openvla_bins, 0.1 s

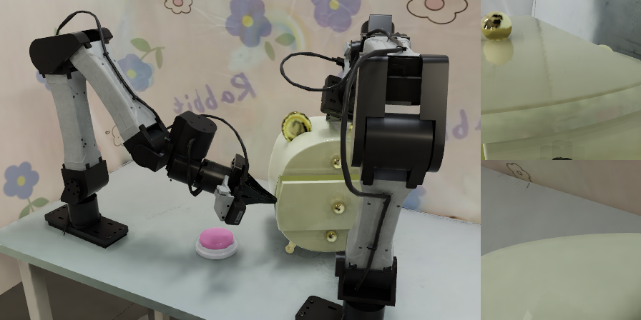R 180 -90 945, -28 29 92, 95 25 21, 0. L 55 72 890, 93 35 11, -37 86 35, 0. Camera 549, 0 -92 -39

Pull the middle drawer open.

128 128 128 129 128 127 0 128 129 124 128 128 128 0
